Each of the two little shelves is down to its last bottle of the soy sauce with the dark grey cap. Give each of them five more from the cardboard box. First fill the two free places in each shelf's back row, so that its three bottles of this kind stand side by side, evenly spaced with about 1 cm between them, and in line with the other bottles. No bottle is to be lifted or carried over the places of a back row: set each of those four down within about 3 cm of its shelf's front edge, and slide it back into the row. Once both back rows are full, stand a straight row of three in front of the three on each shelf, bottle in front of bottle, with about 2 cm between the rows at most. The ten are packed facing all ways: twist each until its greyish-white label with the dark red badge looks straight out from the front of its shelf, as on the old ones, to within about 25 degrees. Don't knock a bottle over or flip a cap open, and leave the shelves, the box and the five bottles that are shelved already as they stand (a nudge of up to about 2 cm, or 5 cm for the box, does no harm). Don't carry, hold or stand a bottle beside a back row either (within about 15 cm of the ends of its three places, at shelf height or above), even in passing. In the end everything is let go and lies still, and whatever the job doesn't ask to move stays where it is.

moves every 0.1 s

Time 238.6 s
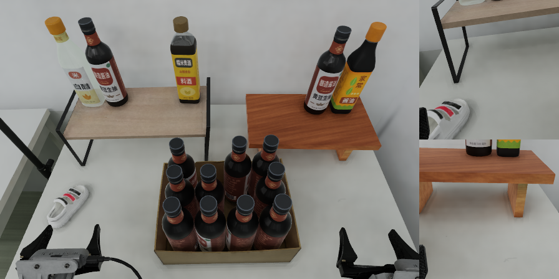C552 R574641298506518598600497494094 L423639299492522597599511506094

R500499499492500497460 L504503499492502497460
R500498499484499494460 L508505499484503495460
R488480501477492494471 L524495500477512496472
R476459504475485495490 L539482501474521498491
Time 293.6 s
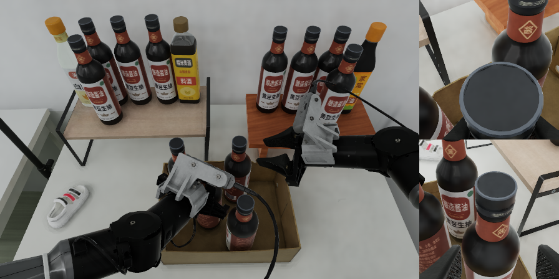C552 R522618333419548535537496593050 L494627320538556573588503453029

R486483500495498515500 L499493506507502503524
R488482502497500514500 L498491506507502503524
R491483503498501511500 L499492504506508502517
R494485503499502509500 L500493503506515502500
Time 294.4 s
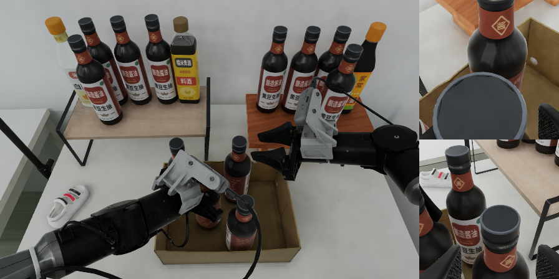C552 R519614333413538532536504593050 L496628319554557562575501434051

L501484504509511498500
L500483506509508497500
L499484506508507498500
L497485507507506498500
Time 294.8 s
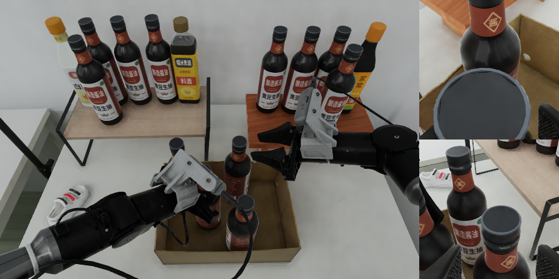C552 R519614333413538532536504593050 L496629319558558558570502428051

L497487505506507499500
L497489504505508500500
L499489503504511499500
L500490502503512499500
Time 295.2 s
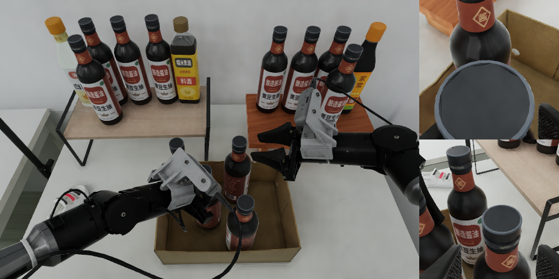C552 R519614333413538532536504593050 L495629318563559551563501423051

L502490501503513498500
L502491501502512498500
L501492502502508499500
L500493502502504499500
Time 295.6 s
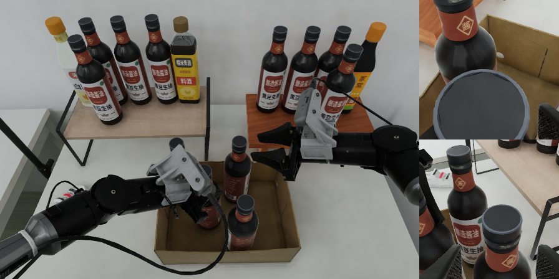C552 R519614333413538532536504593050 L496628318570557543552499415051

L499493503
L499493503
L499494502
L499494502
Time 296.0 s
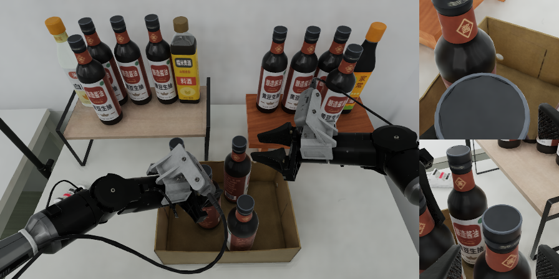C552 R519614333413538532536504593050 L496628318571557542551500414051

L500494501
L500496500
L500497500
hold
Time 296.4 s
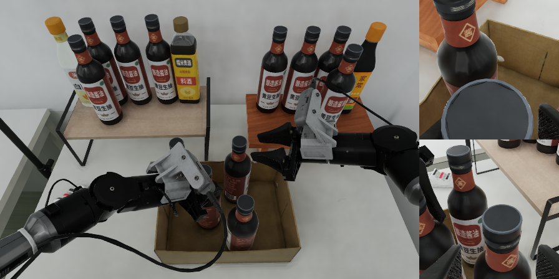C552 R519614333413538532536504593050 L496627318571556542551500414051

hold
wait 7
R493509505502498497500 L499501497500502498500
R487517509504496494500 L498502495500504496500
R479525513505494491500 L498501493502505493500
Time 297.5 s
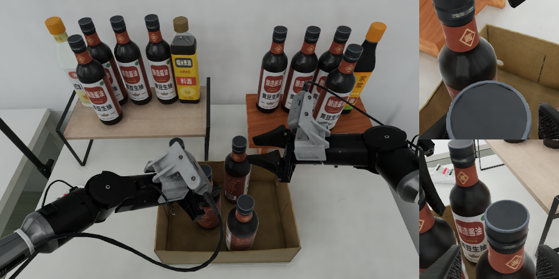C552 R516618334413540528533505594050 L495626318573554542549501413051

R476527516506494490500 L498502491502506490500
R479519514506496493500 L499501491501506490500
R484510512506498496500 L501500492500506491500
R491501508505500498488 L503500492499504494487
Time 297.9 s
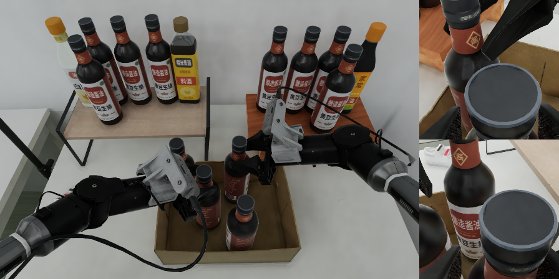C552 R509626336414545524527502596050 L493626319578546543547501412051

R496495507505501499488 L505502491498504496487
R499492505505501499468 L506503491497503497468
R499492504505500499474 L506504492496503497474
R496472503507500504482 L507486493499503494485
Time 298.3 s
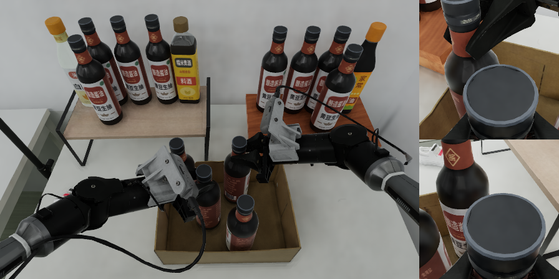C552 R508627338415545525529501596029 L494625319579545543547501412029

R494452501510500508484 L509467495502503490485
R497446501509506508484 L507461498503499491486
R499441502509513507485 L504454501504495492490
R512421507511526507490 L498442505506488493490
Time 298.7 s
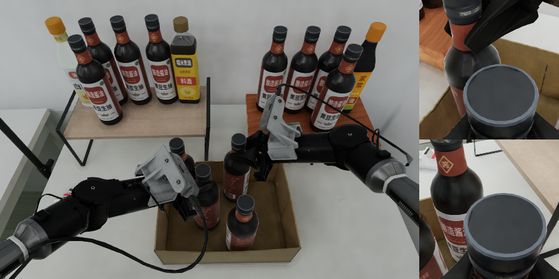C552 R508624339417546532536500593029 L493624319576546546551501414028

R525405510513537506490 L492430510509483493490
R540390512516542509490 L488420512512481490490
R550381515520545511490 L485416513514480488490
R549377513525540512490 L485415510515483486490
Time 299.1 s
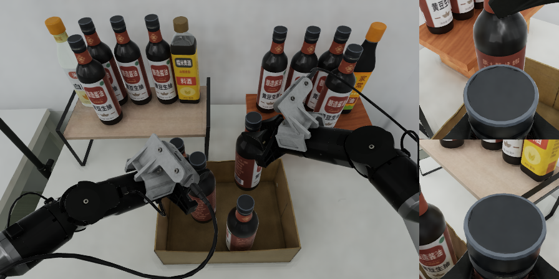C552 R516607340434546560567499574029 L491613319569545556562502422028

R548374512529537513490 L486413508517485484490
R541378512530532513490 L485410504518487484490
R537379513532529513490 L486406500519489483490
R536387523533528511490 L476401499519486483490
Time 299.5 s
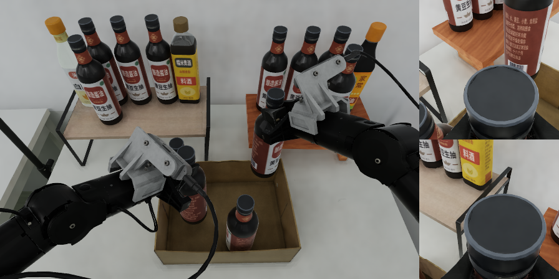C552 R526595343457547577587498550028 L485605317561547563571502430028

R535391531534527509490 L470396497519484484490
R537398543533529506490 L455397508520479485490
R538404550533530503490 L445400517522476487490
R543404554533532501490 L446411534523475489490
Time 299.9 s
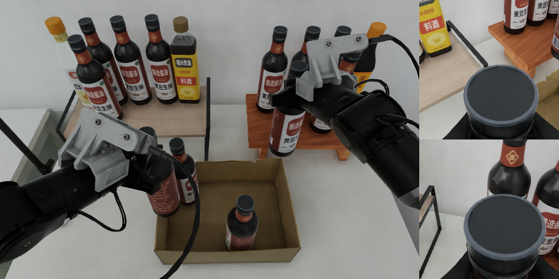C552 R539591357492546588599497511028 L469592319541547578588501453028

R548402555533533499490 L449421548523473492490
R546405547533531498490 L459427562523474494490
R545410539533529496490 L468430570522474496490
R536416525532520494490 L474429574523475497490
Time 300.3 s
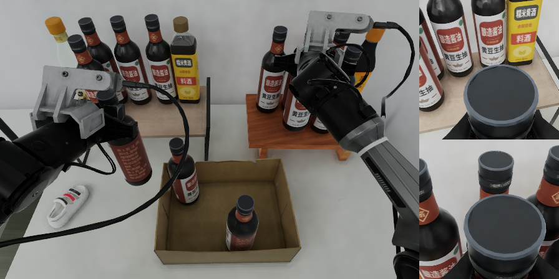C552 R550591375528543586595497470028 L453586337509547588599502489028

R528418516530511492490 L476427575524476498490
R517432509525502490490 L474425573525475499490
R509444506521497489490 L471425570525475501490
R507454504517496489490 L471433560524477502490
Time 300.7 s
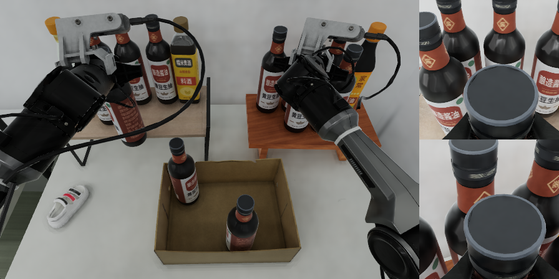C552 R553598379536545582592497461028 L446582358483545587598501519028

R506460506514496489490 L472439551523480504490
R506457505514496489523 L479444535522487505490
R507455505515496489523 L485445523522494506490
R504450494515497489516 L492456512519500507490
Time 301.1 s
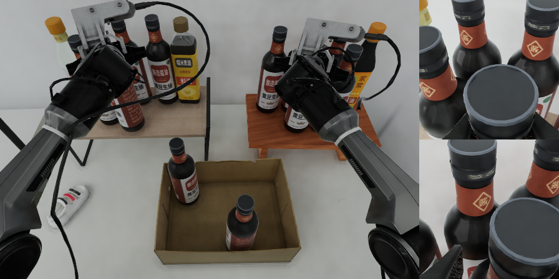C552 R553598379536545582592497461049 L441587374464546581592502540028

R501446484514497489500 L496466507516502507490
R499443476514498490500 L497474505512503507490
R499440472515498491500 L497483505508502507490
R504445482515499491500 L497481504508503507524
